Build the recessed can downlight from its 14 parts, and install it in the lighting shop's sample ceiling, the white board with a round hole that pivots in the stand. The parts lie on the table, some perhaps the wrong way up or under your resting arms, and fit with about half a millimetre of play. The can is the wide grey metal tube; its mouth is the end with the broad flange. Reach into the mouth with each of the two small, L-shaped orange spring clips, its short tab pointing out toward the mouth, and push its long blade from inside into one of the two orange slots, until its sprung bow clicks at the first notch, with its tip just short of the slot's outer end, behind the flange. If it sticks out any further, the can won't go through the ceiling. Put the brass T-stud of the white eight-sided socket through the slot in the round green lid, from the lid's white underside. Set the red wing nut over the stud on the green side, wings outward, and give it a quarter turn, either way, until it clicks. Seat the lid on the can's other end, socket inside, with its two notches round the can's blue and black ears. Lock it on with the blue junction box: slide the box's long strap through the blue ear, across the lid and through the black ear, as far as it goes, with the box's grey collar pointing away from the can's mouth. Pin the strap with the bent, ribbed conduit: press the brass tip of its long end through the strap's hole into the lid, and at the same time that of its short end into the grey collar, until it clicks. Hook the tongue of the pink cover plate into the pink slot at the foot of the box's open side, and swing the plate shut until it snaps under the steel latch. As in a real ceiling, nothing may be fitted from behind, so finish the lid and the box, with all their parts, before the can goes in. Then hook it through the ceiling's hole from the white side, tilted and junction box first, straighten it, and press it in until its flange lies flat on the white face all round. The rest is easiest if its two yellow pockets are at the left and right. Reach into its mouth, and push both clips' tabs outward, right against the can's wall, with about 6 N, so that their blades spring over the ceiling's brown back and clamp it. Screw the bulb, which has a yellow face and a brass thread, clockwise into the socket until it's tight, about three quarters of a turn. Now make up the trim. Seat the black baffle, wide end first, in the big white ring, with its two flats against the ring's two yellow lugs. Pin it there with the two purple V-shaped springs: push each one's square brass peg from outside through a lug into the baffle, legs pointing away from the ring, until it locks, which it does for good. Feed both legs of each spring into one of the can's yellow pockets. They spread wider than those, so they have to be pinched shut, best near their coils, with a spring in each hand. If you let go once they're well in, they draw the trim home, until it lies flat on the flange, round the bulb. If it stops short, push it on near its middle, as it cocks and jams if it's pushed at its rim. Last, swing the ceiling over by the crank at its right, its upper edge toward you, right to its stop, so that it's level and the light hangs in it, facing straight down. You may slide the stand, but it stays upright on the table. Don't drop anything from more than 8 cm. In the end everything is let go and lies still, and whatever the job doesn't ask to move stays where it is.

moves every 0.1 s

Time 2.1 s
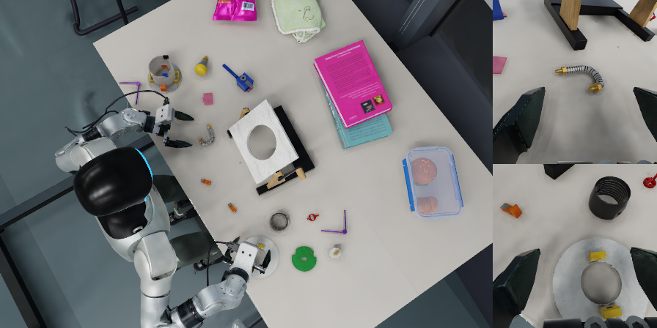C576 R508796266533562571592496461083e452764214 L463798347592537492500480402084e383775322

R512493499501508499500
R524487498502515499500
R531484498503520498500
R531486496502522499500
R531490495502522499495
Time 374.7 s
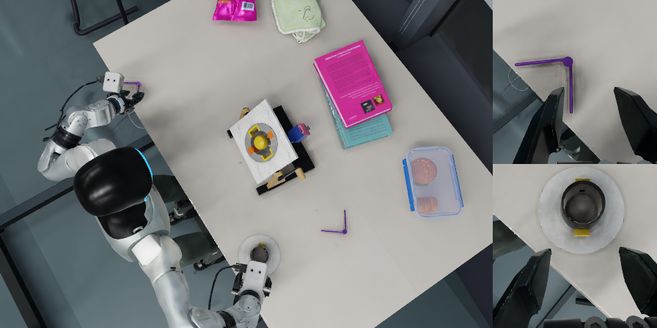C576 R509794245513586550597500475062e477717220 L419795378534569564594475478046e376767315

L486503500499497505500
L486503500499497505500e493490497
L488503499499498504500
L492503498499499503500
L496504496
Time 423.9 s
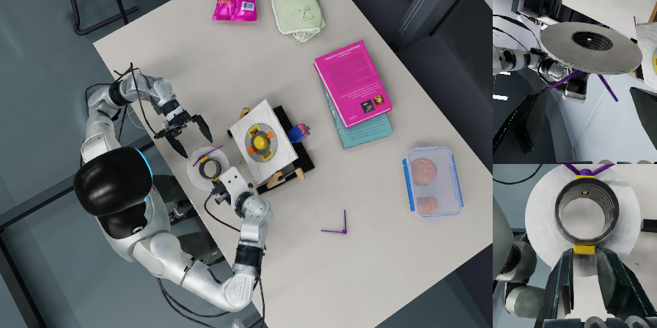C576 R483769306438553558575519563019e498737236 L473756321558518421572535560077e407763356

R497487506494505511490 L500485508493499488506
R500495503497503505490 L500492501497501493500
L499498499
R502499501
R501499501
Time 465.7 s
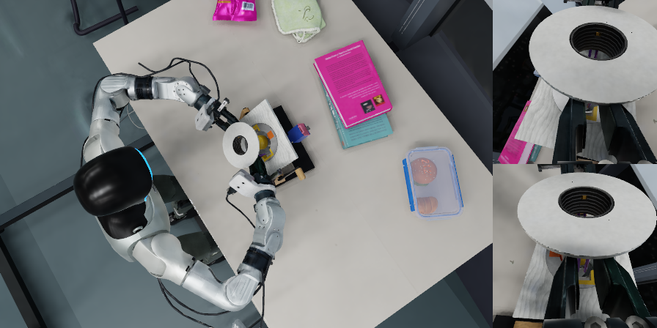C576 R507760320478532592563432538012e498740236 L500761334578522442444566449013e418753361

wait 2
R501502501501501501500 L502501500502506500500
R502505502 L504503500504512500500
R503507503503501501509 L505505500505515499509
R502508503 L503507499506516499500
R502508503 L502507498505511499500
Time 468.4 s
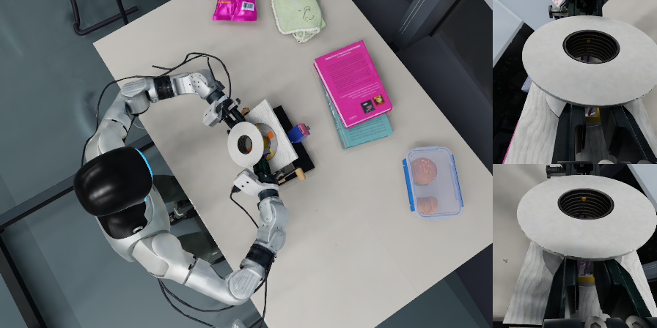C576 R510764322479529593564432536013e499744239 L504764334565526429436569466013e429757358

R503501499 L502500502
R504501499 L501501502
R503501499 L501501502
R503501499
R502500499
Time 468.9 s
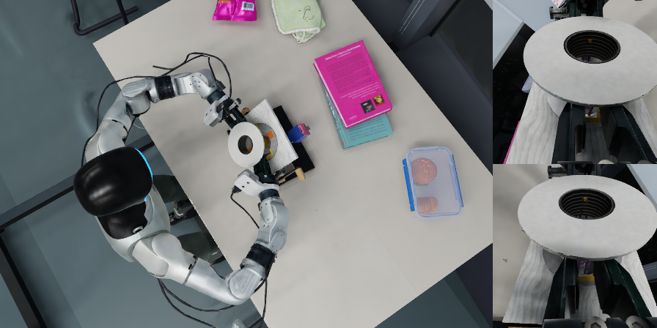C576 R510764322478529593563432536013e499745239 L504764334565525428436569466013e430757358

R502500499
R504503500 L502503502
R506505501 L504505503
R506505501 L504506503
R506505501 L504506503
R506506501 L504507503
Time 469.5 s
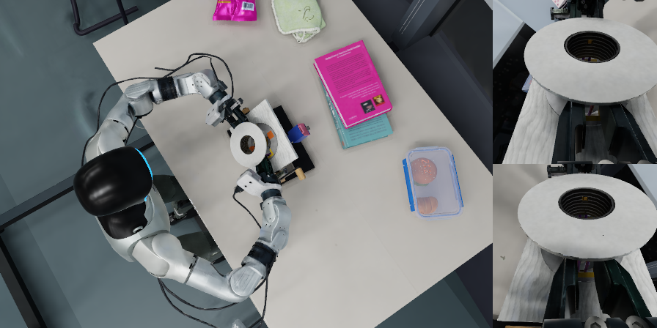C576 R512766322479529593564432536013e499746240 L506766335565525428436569466013e432757357

R505506502 L504507504
R503504501 L502505502
R502501500 L501503501
L500502501
L500502501
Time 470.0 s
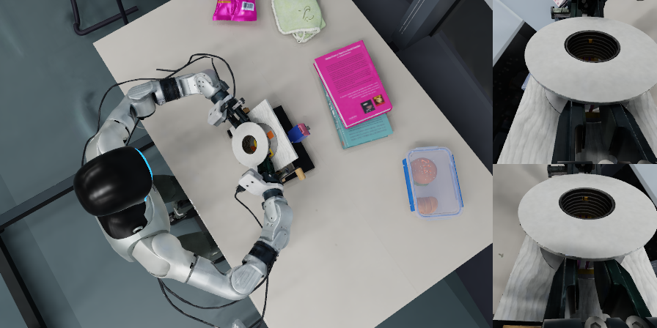C576 R513767322479529593564432536013e499747242 L507767336565525428436569466013e433758357

hold
hold
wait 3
R501501501 L501502501
R503503502 L503504502
R504504502 L504505502
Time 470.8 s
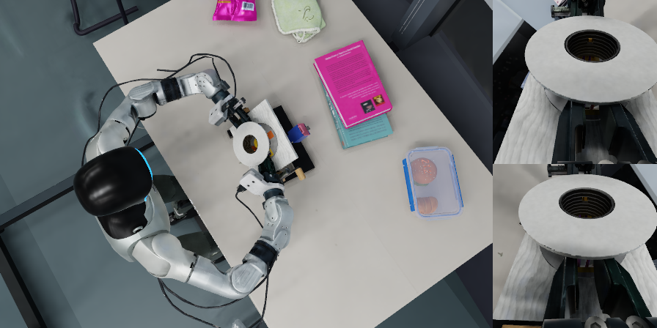C576 R513768323479529593564432536013e500747242 L508768336565525429436569466013e434758356

R505505502 L504506502
R503503501500500499514 L502504501500499500514
R501501501500500499505 L501502500
L500500499500500500496
L500500498500501500491
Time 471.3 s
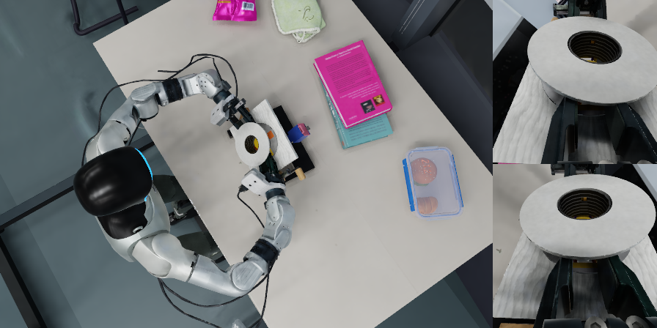C576 R514770323479530593564432536019e500748243 L508769337566526429436568466020e435758356

L500500498499500500495
hold
L500499498
hold
R500498497 L498499501
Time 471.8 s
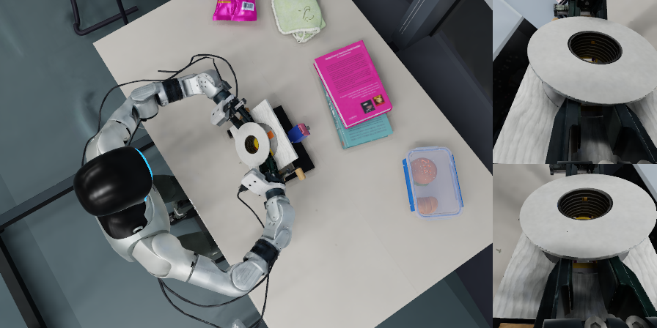C576 R514769323479530593564432536019e500748243 L508769337566526429436568465018e435758356

R501497494 L496499504
R502496492 L494498506
R503497491 L493497508
R505497487 L492495512
R504497485 L490494514
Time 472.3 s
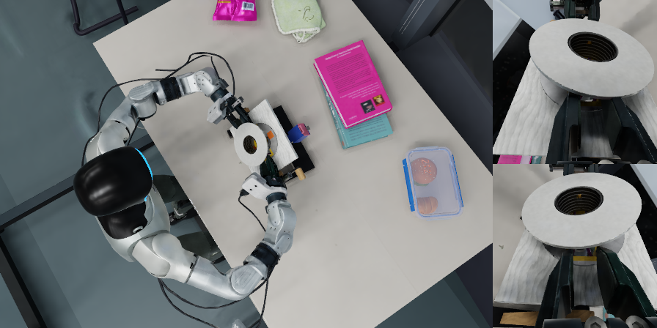C576 R515768319479530593563431536018e499747241 L506769338564526428435568467018e434758356

R503498489 L492495513
R502498490 L493495513
R502498490 L494496510
R503499489 L493497509
R502499491 L494497509
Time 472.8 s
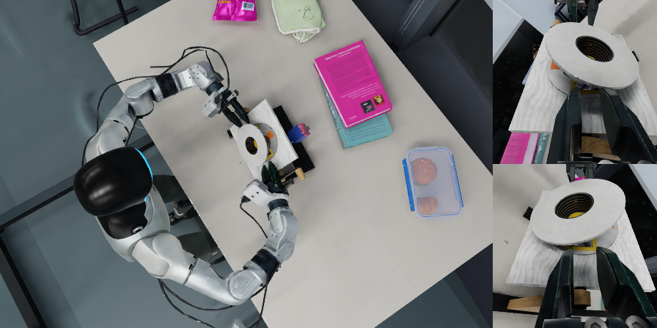C576 R516766315479529593563431536018e498746239 L503767342565526429436569466017e432757357

R502499491 L494498509
R503499490 L494498509
R502500491 L494498508
R502501494 L496499506
R502502496 L498500504
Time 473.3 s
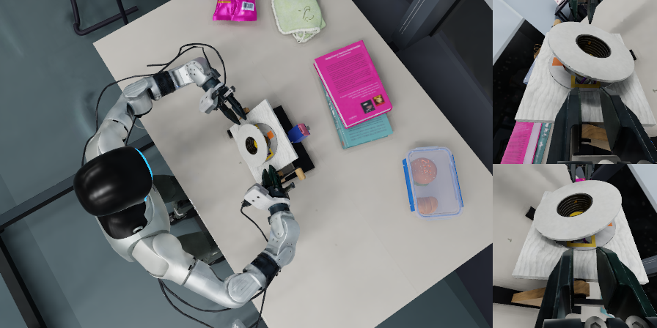C576 R516765313478529593563431536018e498745237 L501766344565526429436569466017e431757358

R502502497 L499500503
R502502497 L499500503
R502502497 L499500503
R502502498 L499500503
R501502499 L500500503
R501501499
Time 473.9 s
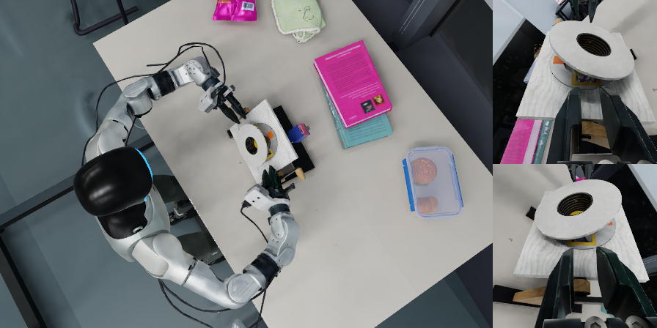C576 R516765313479529593563431536018e498745237 L501766345566526429436568465017e431757358

R501501499
hold
hold
hold
L501478493503497501510
L502456486506494503510
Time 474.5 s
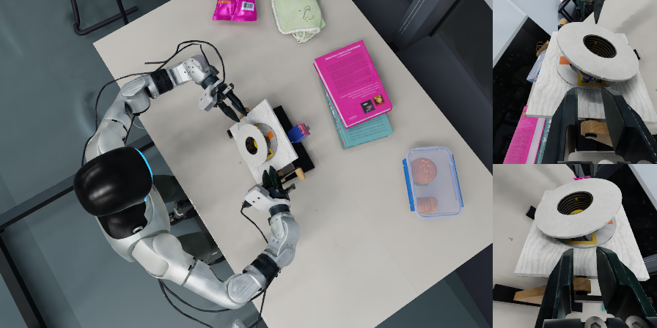C576 R517766312479529593564432536018e498745237 L501761345568527432437569464024e429754359

L503450474510491506521
L505458466512489509516
L505482466513486510519
L504503469513484510512
L503513483509488507506
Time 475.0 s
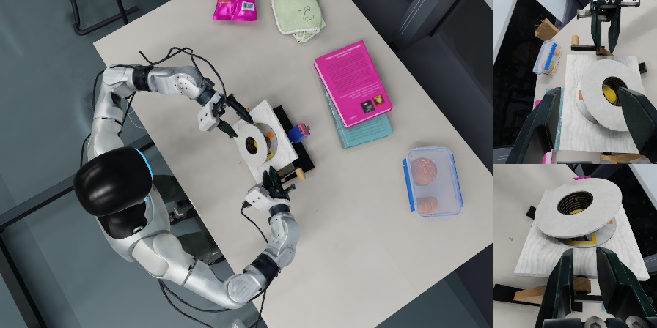C576 R517766312479529593564432536018e498745237 L502747331574544449435568466053e423741363

L502518493507491505500
L503520499505493502500
L503519497505494501500
L503516498505495501500
L503513500504496501500
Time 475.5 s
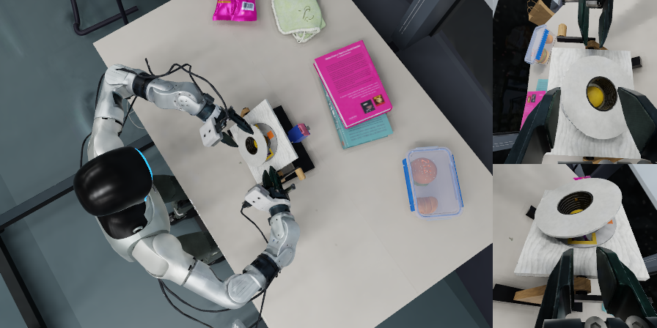C576 R517766312479529593564432536018e498745237 L503755327575551457435567464053e425741363

L503511501504496500500
L503508501504496500500
L502509501504497500500
L503508502504497500500
L503507501504497499500
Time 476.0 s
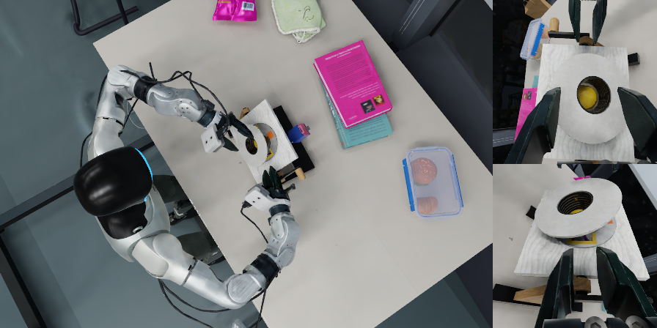C576 R517766312479529593564432536018e498745237 L503758326575553461434567465053e426741362

L503505503503497499500
L503501504502498498500
L503499504
L503500504
L503499504
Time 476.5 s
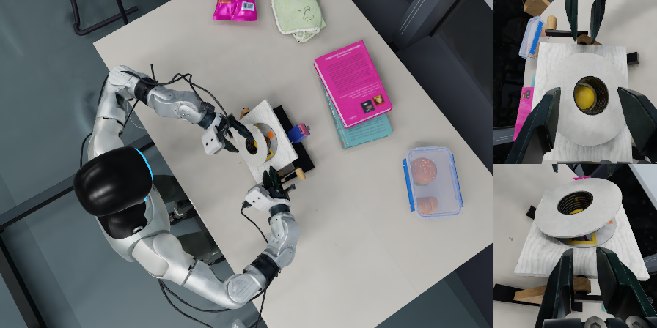C576 R517766312479529593564432536018e498745237 L503759326575553462435567464053e426742362

L503499504
L502500504
L501500503
hold
hold
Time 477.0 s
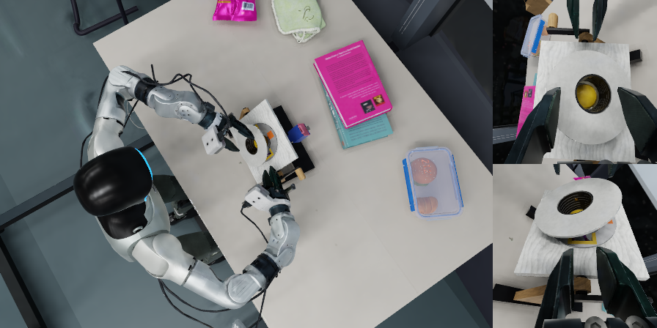C576 R517766312479529593564432536018e498745237 L503759326576553463436568465053e426742362

hold
L503508502
L505517504
L507518504
L507513503
L507508503
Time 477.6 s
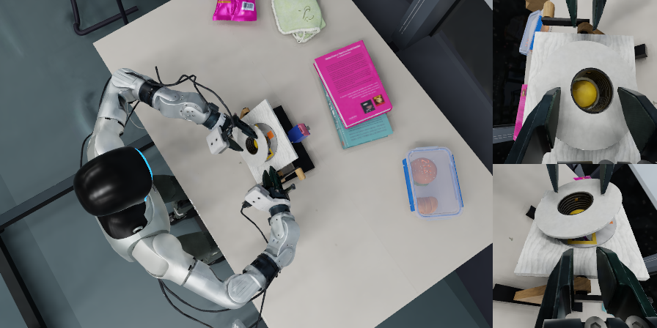C576 R517766312479529593564432536018e498745237 L506764328577552464437569464053e427745362

L507508503
L507508503
L507508502
L504506501
L503506501
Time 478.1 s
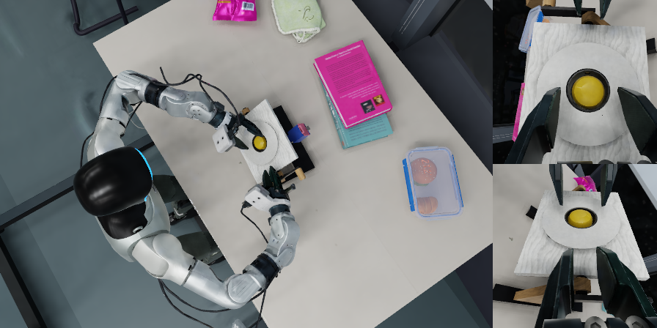C576 R517766312479529593564432536018e498745237 L509767330577552464437569464053e429747361

L504505501
L504505500
L504505500
L505505501
L504504500
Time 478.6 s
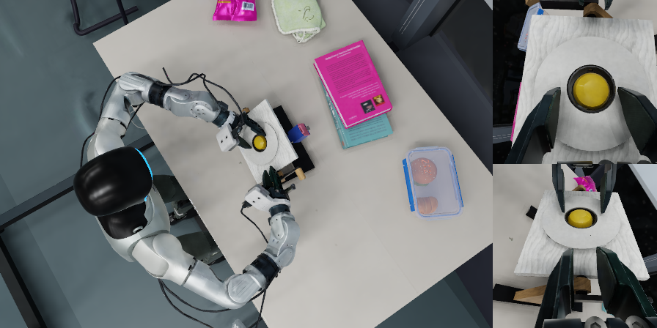C576 R517766312479529593564432536018e498745237 L512769331577552464437569464053e430748361

L502503499
L500502500
L500502500
L500502500
L500502500
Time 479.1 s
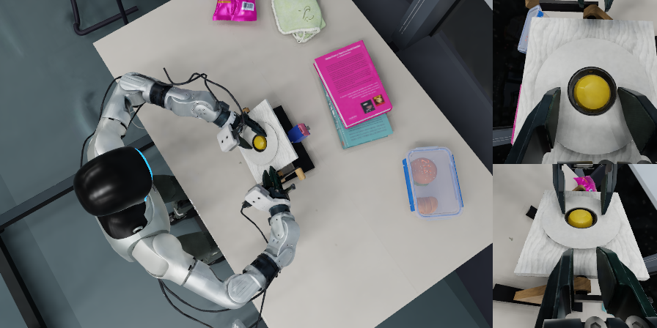C576 R517766312479529593564432536018e498745237 L512769331577552463437569465053e431748361

L500502500
L500502500
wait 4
L494495497
L488488495
L484482492
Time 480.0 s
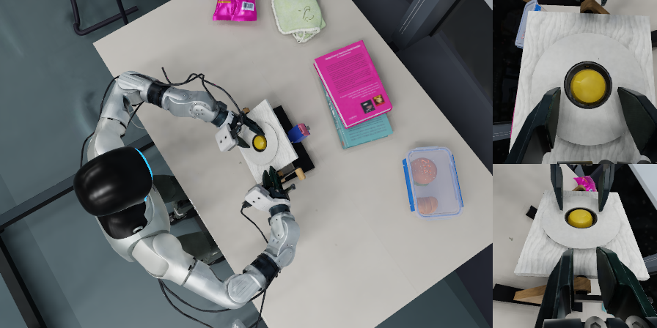C576 R517766312479529593564432536018e498745237 L510768331576555466436568464053e430747361

L484475487
L490481488
L495488492
L498492495
L499493496
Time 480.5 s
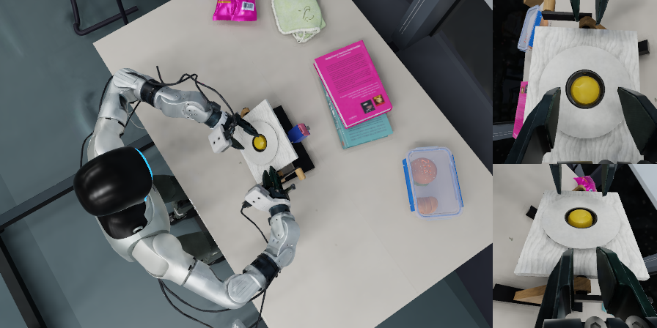C576 R517766312479529593564432536018e498745237 L507764329576554465436568464053e428745362

L499493496
L500493496
L499495497
L500497498
L500498498
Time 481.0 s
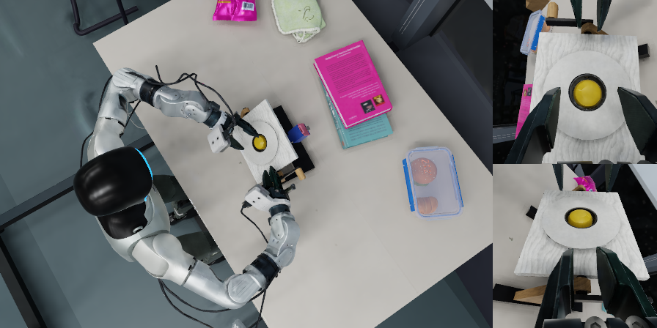C576 R517766312479529593564432536018e498745237 L506763328577553464436568465053e428744362

L500500500
hold
R508489496495503502510 L498503494495497499491
R516477492490505504510 L495506488490495497491
R518471491489506506506 L494507486488494496495
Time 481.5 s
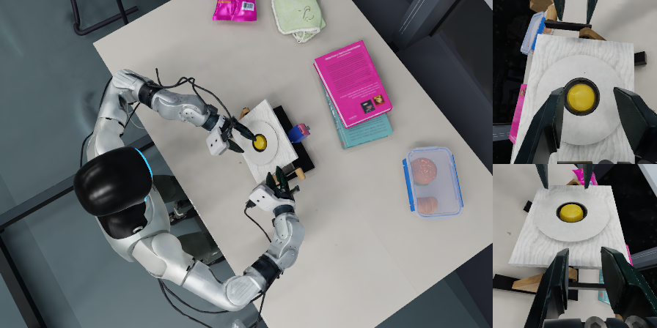C576 R521760310482536592566435538027e498741236 L505764326579549463439567457045e427747361

R520475489487507508512 L493507483486492495490
R524477486484508509511 L493508480485490495490
R529483483482510510512 L491510477484488496485
R532492481481511510507 L491510477484486496490
R531507481480511511500 L490513478485485498485
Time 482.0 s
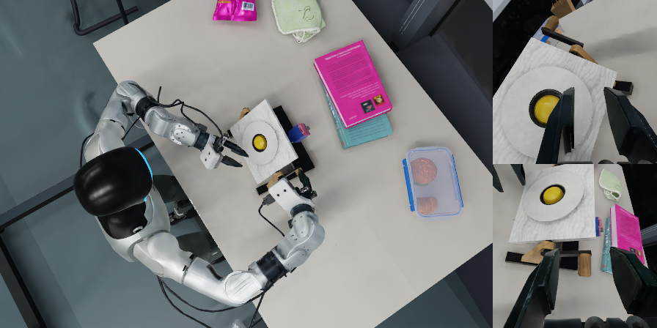C576 R530751305487553584576451543044e499733239 L503768317587535466451558435026e426757359

R531516481480511510500 L490514478486484499489
R522515485486508506500 L491516479488483501487
R511509491493505502500 L490519479490482502491
R503504496497501500500 L492524480492482504489
L493528480493482505494
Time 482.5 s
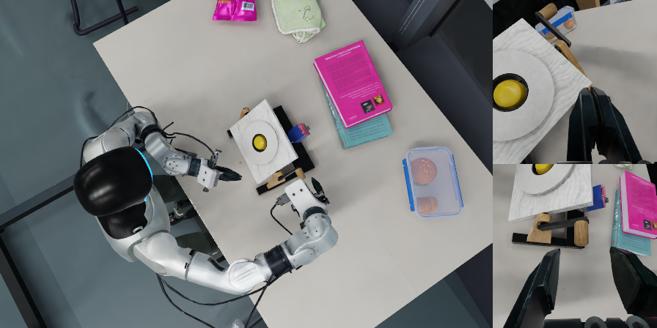C576 R538755300490565575584465542044e501732245 L500774306595529486475539412000e431776343

L499533483494482506500
L503535486496483506500
L503526490499488504500
L505521493500493502500
L507518496500496501500e501500498
